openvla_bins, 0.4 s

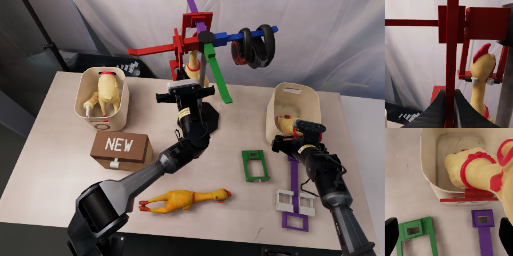R 334 51 757, 11 -18 98, 98 20 -7, 99. L -32 -156 662, -19 -88 43, 98 -16 11, 8. Camera 902, 2 -44 -90

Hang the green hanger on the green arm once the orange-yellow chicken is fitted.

124 134 132 120 126 124 254 129 128 129 128 128 128 0
